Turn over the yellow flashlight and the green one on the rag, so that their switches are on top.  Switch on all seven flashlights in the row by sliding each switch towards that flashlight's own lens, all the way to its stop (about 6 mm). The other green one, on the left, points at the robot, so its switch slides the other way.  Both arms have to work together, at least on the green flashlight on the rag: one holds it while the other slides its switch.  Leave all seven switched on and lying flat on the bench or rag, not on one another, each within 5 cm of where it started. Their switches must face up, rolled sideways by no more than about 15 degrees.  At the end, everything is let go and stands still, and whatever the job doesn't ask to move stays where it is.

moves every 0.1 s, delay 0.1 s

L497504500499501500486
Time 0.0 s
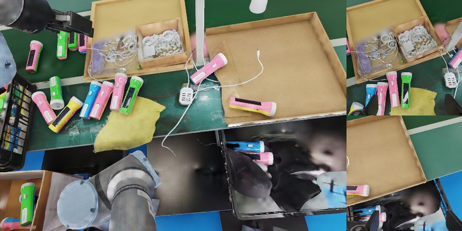C566 R609594297513589543597498474088 L434589346512587547596501473087

L493508499499501501486
L483521499497503501486
L474532498496504502490
L462547497493506503500
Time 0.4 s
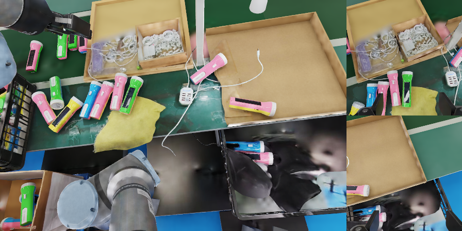C566 R609594297513589543597498474088 L432592346512588546596502472073

L452560496492507503500
L445569495490509504500
L440575494489509504500
L437578494489510505500
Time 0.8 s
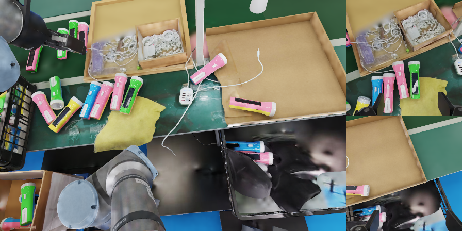C566 R609594297513589543597498474088 L420606345512592539594502466073

L436579493489510505500
L435580493489510505500
L435580493489510505500
L435580493489511505500
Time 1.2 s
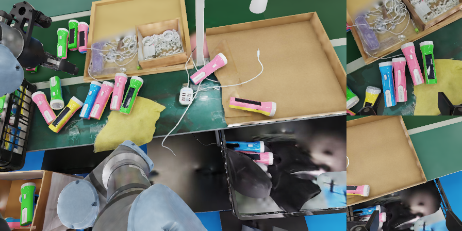C566 R609594297513589543597498474088 L405625344510595529591503458073

L435580493489511505500
L435581493489511505500
L435581493489510505500
L436580493488510505500
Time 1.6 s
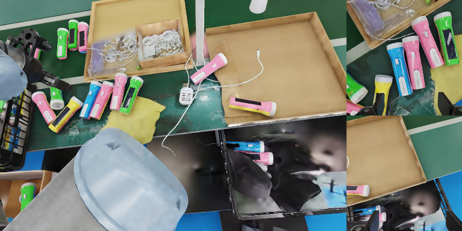C566 R609594297513589543597498474088 L389644343508598519586503450073

L436580493488510505500
L442573494489509504500
L447566494491509504500
L459552495493507503500
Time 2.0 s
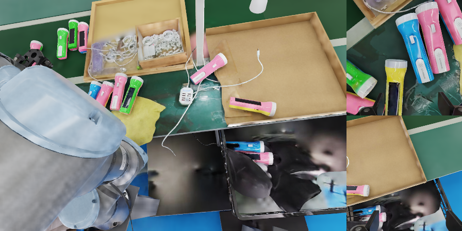C566 R609594297513589543597498474088 L374662342505599510582501443073

L469540496495505502500
L480526497496503501500
L488516498
L493508499
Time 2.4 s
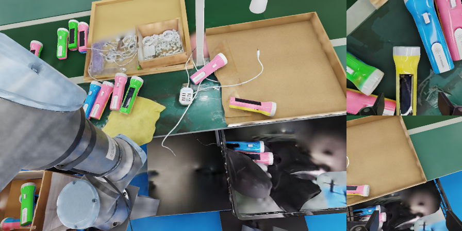C566 R609594297513589543597498474088 L368671341504600505580500440073

L496504500
L497501501
hold
hold
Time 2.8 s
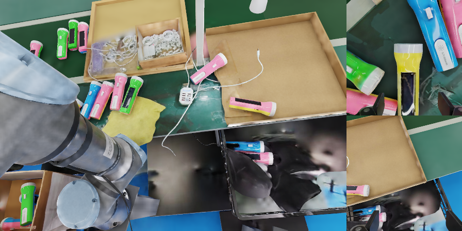C566 R609594297513589543597498474088 L367672341504600504580499439073

hold
hold
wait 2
L501502499501500500484
L501504499501500500484
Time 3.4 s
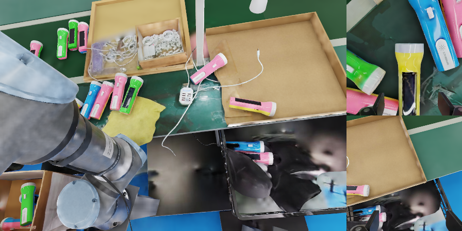C566 R609594297513589543597498474088 L366672341504600504580499439073

L501511499501500500484
L500518499
L500526498
L500532498
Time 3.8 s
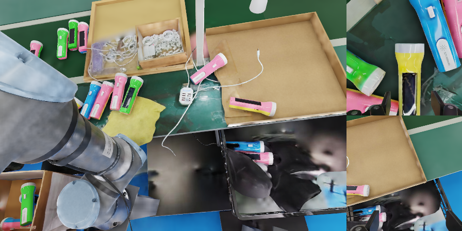C566 R609594297513589543597498474088 L366675341504600505580500439057

L500535498
L500537498
L501536499
L501534499
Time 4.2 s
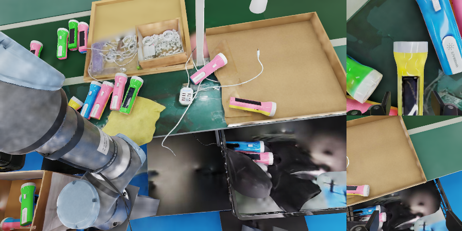C566 R609594297513589543597498474088 L366683341504600505580500439057

R494502502501498500500 L501528499
R488503504502497501500 L501522499
R471508511504492502500 L501515499
R456512516507488503500 L501509499
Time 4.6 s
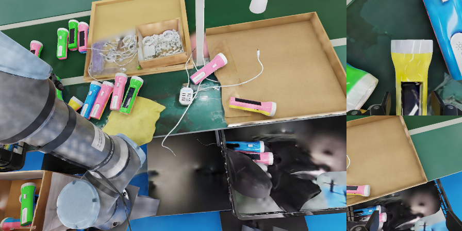C566 R607594298512589544597499476088 L366689341504600505580500439057

R435517524510483505500 L501505500500500499460
R418521530512478506500 L501503500500500499460
R406524534514475507500 L501502500500500499460
R398526536515473507500
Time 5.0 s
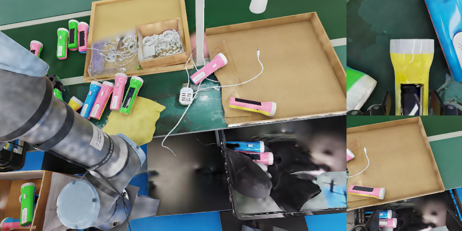C566 R591598304502585552599504491088 L366690341504600505580500439044

R394527536516472507500 L501501499500500500470
R393528536516472508500 L501501499500500500472
R392528536516472508500 L501493499500500500472
R392529536516471508500 L500485499500500500472
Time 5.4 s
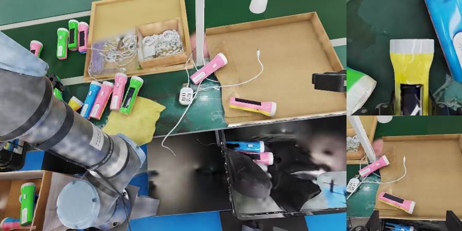C566 R566605314483577562598510515088 L366690341504600505580500439042

R391529536516471507500 L501462500
R392528535516471507500 L500441501
R392528535516471507500 L507433504499492500490
R392529535516471507500 L514432507497484500490
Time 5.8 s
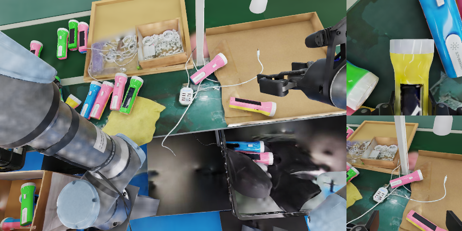C566 R540611323464567565591512539088 L366681341505600505580499440042

R392529535516471507500 L527445513494470499490
R392529535516471507500 L537459518492458498490
R392529535516471508500 L545470522490449497490
R392529535516471508500 L549478524489444497490
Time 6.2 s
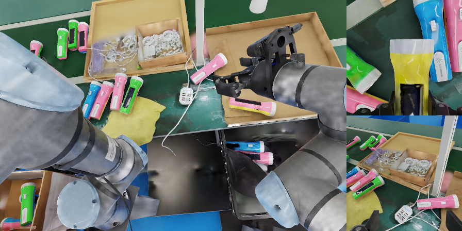C566 R515618332445556562579510561088 L373669344506600501593495463042

R393529534516472508500 L552482525489441497490
R394531534515473508500 L553484526488440497490
R396534533514474508500 L554485526488440497490
R397536532513475508500 L554486526488439497490
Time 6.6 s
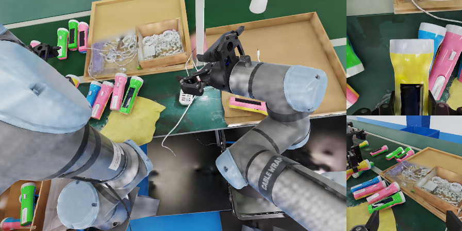C566 R489624341428544554562506578088 L385665350509599495599491512042

R399540530511477508477 L554486527488439496490
R401542529510478508477 L554486527488439496490
R404546527508480508477 L554486527488439496490
R406548526506482507490 L554486527488440496490
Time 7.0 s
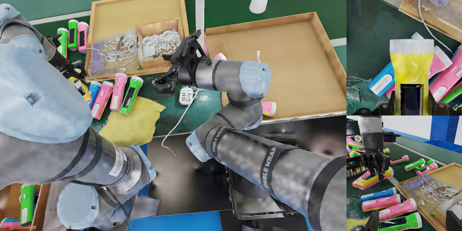C566 R465634349416535542546502589075 L398662356516598492580492559042

R414546523505484507490 L550487525489444497490
R422543521504486506500 L546488523489449497490
R439535516503489505500 L537490518491460498490
R453527512502492504500 L528492514493469498490
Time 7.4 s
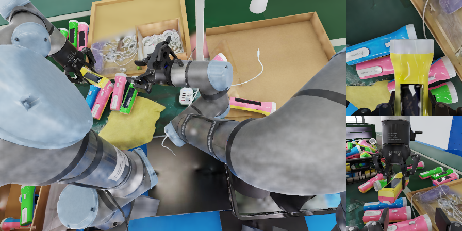C566 R445644355410528532534500594065 L410659362522597492546497589042

R470518507501495503500 L519495509496480499490
R482511504500497502500 L511497505498488499490
R490506502 L506498503499494500490
R495503500 L503499501
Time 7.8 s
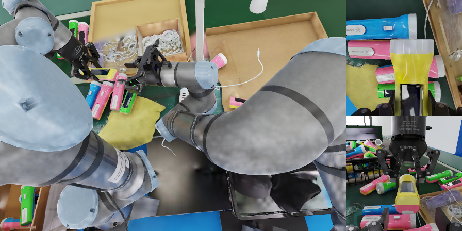C566 R438648357408526529530500595065 L414658364525597492530500595042

R497502500 L502499501
R498501499
hold
hold
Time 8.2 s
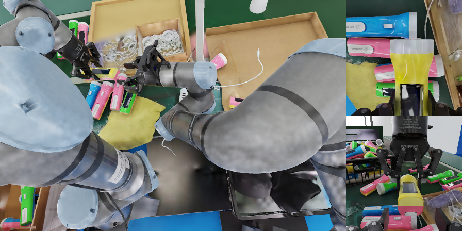C566 R438648357408526528530500596065 L415658364525597492529500596042

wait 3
R498501501
R494502503
R485505505
R477507508
R470510510
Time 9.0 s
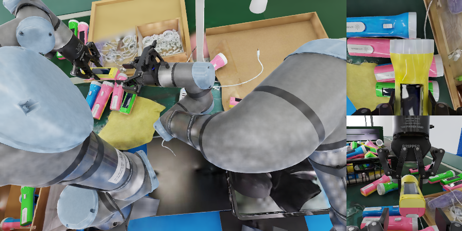C566 R435649358408526528529500596065 L415657364524597492530500596042

R466511512
R469510510
R474508509
R483505506
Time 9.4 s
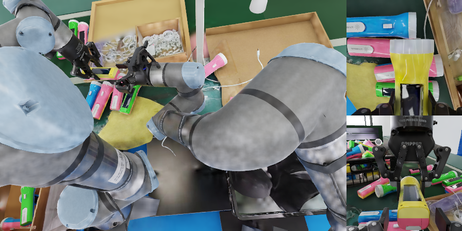C566 R428651360408526528529500596065 L415657364524597492530500595042

R490503504
R495502502500500499460
R498501501500500499460
R499501501500500499460
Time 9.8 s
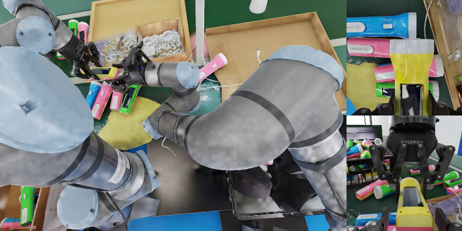C566 R425652361408526528529501596065 L414657364524597492530500596042

hold
R500500501501500500462
R500499500500500500473
R500499500500500500473 L500500499500500500524
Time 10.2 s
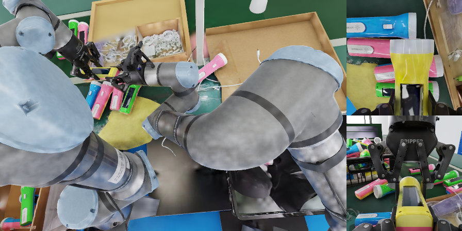C566 R425652361408526528529500596042 L414657364524597492530500596042

R500499500500500500473 L500500499500500500524
L500500499500500500524
L500500499500500500524
R500499500495501502490 L500497500500500500518
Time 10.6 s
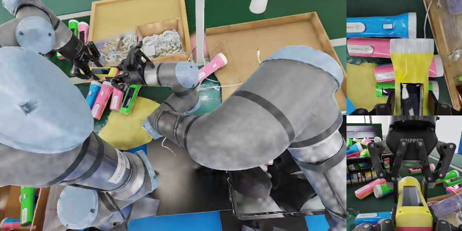C566 R425653361408527528529500596042 L414657364524597492530500596063

R501499500491503504490 L499494500
R501499500476507508490 L497486501
R501499500463511512490 L496478502
R501500500446515516490 L494471503
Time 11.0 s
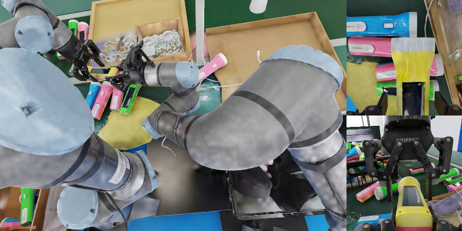C566 R425652361408526528532512594042 L414655364525597492529500596065

R500501500432519520490 L494467503
R500501500423522523490 L494470502
R500501500417523525490 L495475502
R500501500413524526490 L496483502
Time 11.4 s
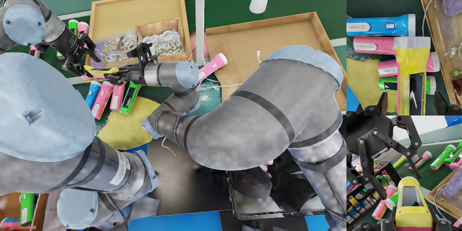C566 R425652361408526528539564566042 L413648364525597492529500596065

R500501499410525527490 L497489501
R500501499408526528490 L498494501
R500501499405527528490 L499497501
R500501499402527529490 L499498501500500500460
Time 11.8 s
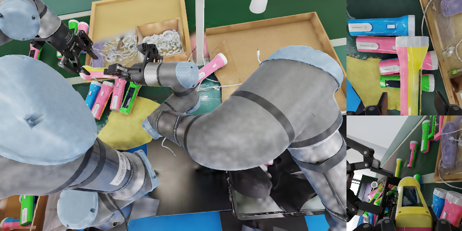C566 R425652361408526529529596506042 L413646364525597492529500596065

R500502500400528530490 L499499501500500500460
R501501500397529531490 L499499501500500500460
R501501500394530531490
R501501500399528530490 L499500500500500500460
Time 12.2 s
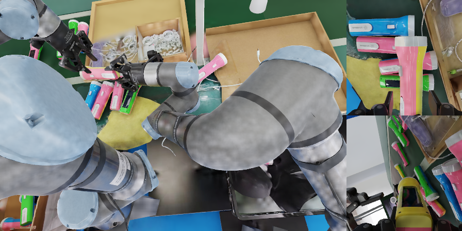C566 R425652361408526529505582443042 L413646365525597492529500596036

R501501500403527529490 L500500500500500500463
R501501500416523525490 L500501500500500500475
R501501500430520521490 L500501500500500500475
R501501500449514515490 L500501500500500500486
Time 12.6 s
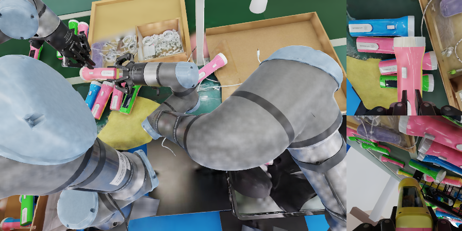C566 R425652361408526529480530407042 L412645365525597492529500596002

R500501500467509510490
R501501500482505505490
R501501500491503503490
R501501500496501501490
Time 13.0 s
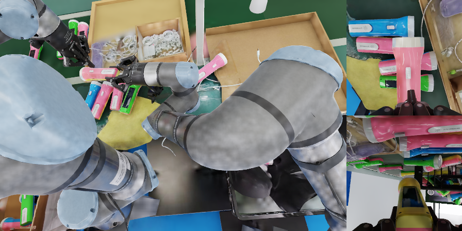C566 R425652361408526528471502404042 L412646365525597492529500596000

hold
hold
hold
hold
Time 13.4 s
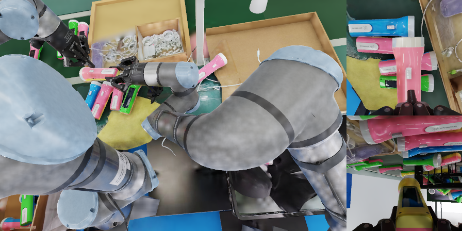C566 R425652361408526528471500404042 L412646365525597492529500596000

hold
hold
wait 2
L500502500
L501505499
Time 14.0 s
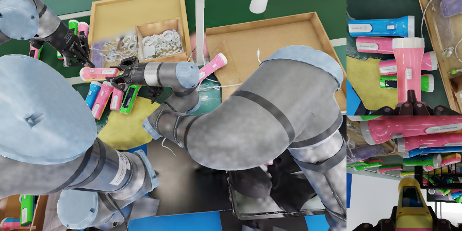C566 R425652361408526528471500404042 L412646365525597492529500596000

L501511498
L501517498
L501519498
L499518499
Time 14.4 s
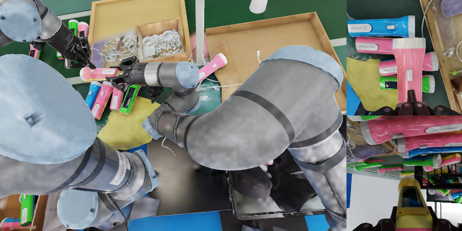C566 R425652361408526528471500404042 L413649364525597492529500596000

L497515501
L494512502
L493509502
L492507502
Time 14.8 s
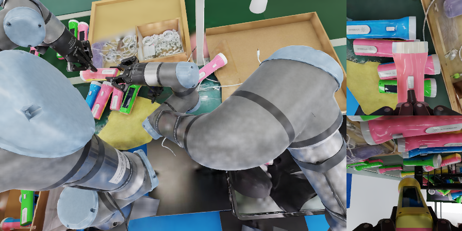C566 R425652361408526528471500404042 L412652364525597492529500596000

L493505502
L495504501
L497503501
L498502500
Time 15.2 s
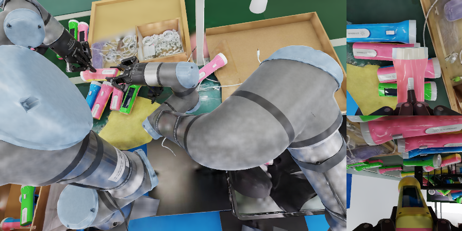C566 R425653361408526528471500404042 L410653365525597492529500596000

hold
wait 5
L499495501
L498491501
L499491501
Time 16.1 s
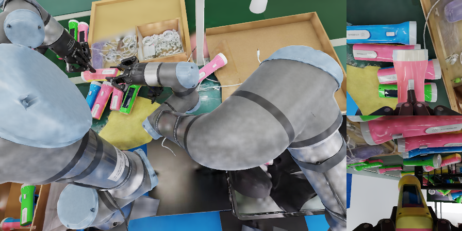C566 R425652361408526528471500404042 L410653365525597492529500596000

L500491501
L503493500500500498500
L505493499499499497500
L508494499499499497540
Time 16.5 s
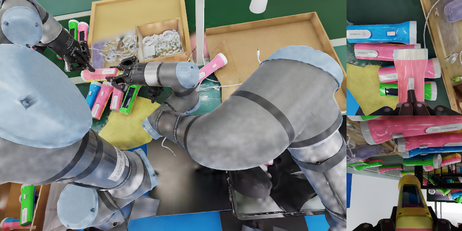C566 R425652361408526528471500404042 L410652365525596492529500596000

L509494498499499496540
L508495499499499497540
L507495499499499497540
L505496500500499498540
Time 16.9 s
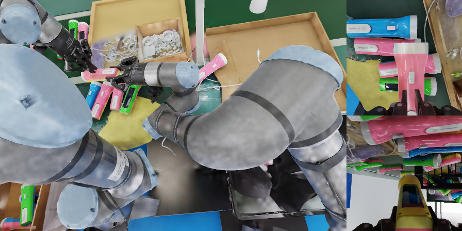C566 R425652361408526528471500404042 L412651364528595491529501596029

L503496500500500499533
L503499500500500500522
L503502500500500500522
L504509500501500500510
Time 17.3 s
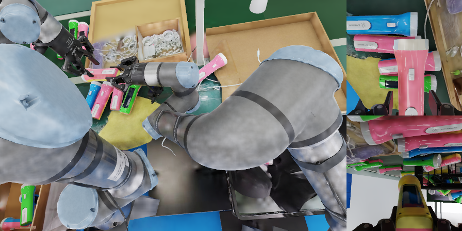C566 R425652361408526528471500404042 L413651364529595490528501596061

L506517499
L508523499
L509527498
L508524499
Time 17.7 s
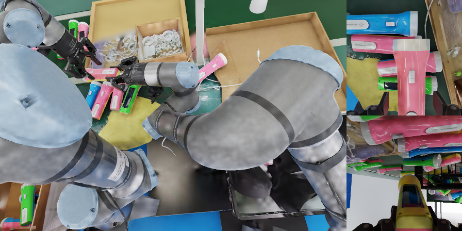C566 R425652361408526528471500404042 L414655364529595491528500596062

L507519499
L505513499
L503507500
L502504500500500500460
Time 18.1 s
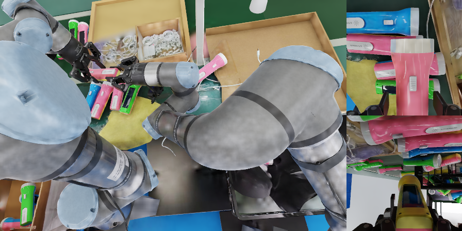C566 R425652361408526528471500404042 L415659363529595491528500596062

L502501500500500500460
L501500501500500500460
hold
L501500501500500500466
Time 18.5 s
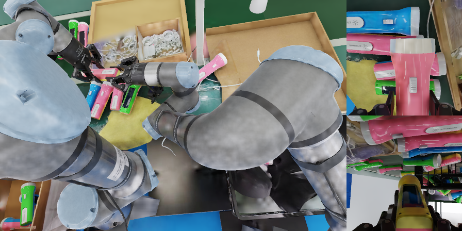C566 R425652361408526528471500404042 L415660363529595491528500596042

L501500500500500500472
R500499501500500500540 L501499500500500500472
R500499501500500500540 L501499500500500500472
R500499501500500500540
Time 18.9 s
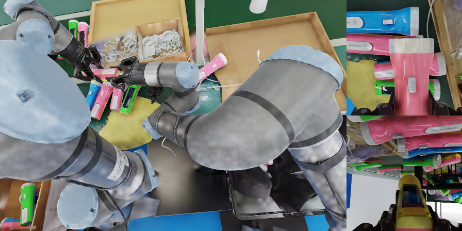C566 R425652361408526528471500404042 L415660363529595491528500596042

R500499501500500500540
R504498499500500500540
R509498498500500500523
R522494494500500500508 L497500499501503500490
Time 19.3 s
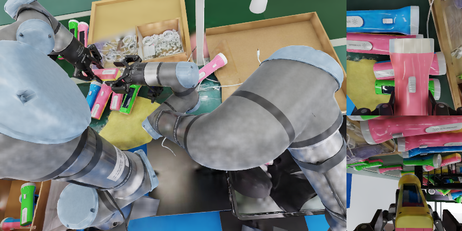C566 R425652361408526528471500404082 L416660363529595491528500596042

R534492490500500500507 L494501497501506501490
R551486485 L486503493503515501490
R565482481 L478506489505523502490
R575479477 L468509484508534503490
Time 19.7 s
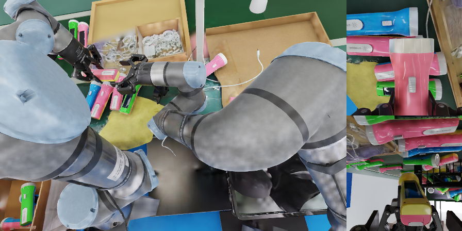C566 R434649358408526528471500404088 L414660362528596490536499593042

R581478475 L460512479510543503490
R577479476 L454514477511549504490
R571481478 L450515475512553504490
R555485483 L448515474512555505490
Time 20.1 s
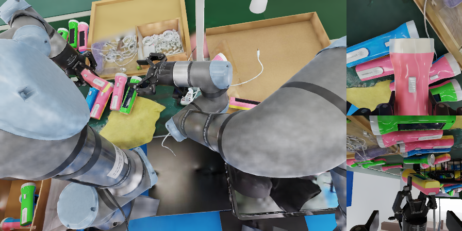C566 R453644353408526528471500404088 L404663358522597490566493575042

R542489487 L448515473513557505490
R527494491 L447515473513557505490
R517497494 L447515473513558505490
R509499497 L447515473513558505490
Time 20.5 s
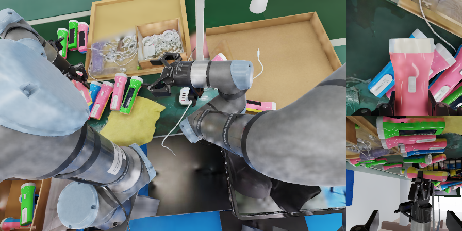C566 R462641350408526528471500404088 L392666352514599492593490535042

R505500498 L447515473512558505490
R503500499 L448515473512557505490
L448515473512557505490
L453514475512552505490
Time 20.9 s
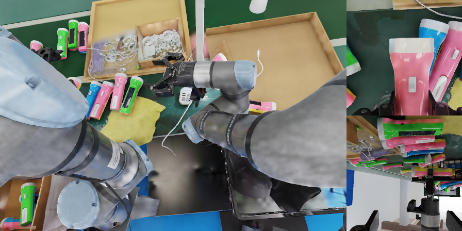C566 R463641349408526528471500404088 L379670346507600498599492487042

L457513477511548504490
L466510482509537504490
L474508486506528503490
L483505491504518502490
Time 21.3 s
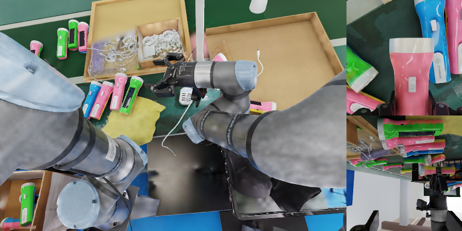C566 R463641349408526528471500404088 L370673341505600504587498451042

L490503495502511501490
L495502497501506501490
L497501498
L499501499
